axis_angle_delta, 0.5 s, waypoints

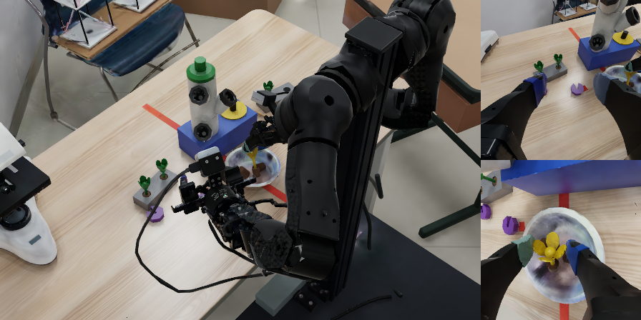R 267 -15 67, 50 45 -74, -1 -86 -52, 35. L 213 204 210, 88 -36 -31, -38 -92 0, 52. Camera -372 735 1126, 45 -50 -74, -74 -67 0

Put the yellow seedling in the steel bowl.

right position: 0.1 0.1 -0.5; rotation: 0.33 -0.46 -0.82 0.3; gripper: 3.4
left position: 0.0 0.0 0.0; rotation: -0.04 -0.56 -0.83 0.1; gripper: 5.2
